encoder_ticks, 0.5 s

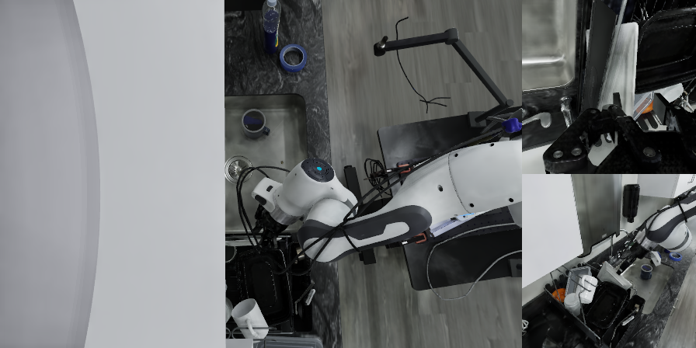R joints -5 18 6 -117 50 155 -42, 691 41 244, 45 35 -82, -7 93 36, 44. Camera 667 31 1205, -1 -18 -98, -99 15 -1
1988,2249,2119,719,2613,3807,1573,44

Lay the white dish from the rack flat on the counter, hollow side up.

1994,2310,2136,752,2632,3857,1556,45
